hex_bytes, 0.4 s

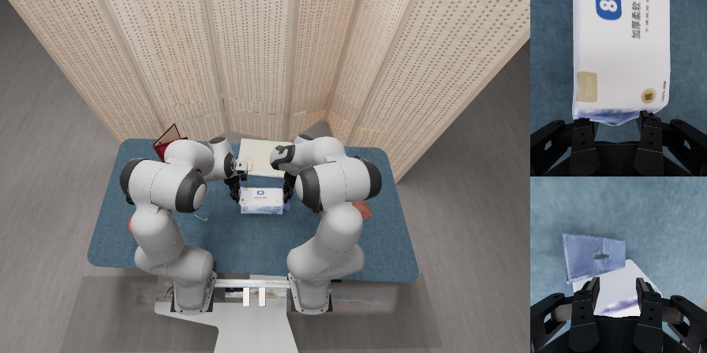R 115 1184 542, -21 88 -42, 1 -43 -90, 40. L -108 1186 543, 21 91 -34, -1 -35 -94, 40. Camera 1264, 1 88 48, 100 -2 0

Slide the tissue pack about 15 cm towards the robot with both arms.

854B229988078027FD8677BDB4596480080080087C
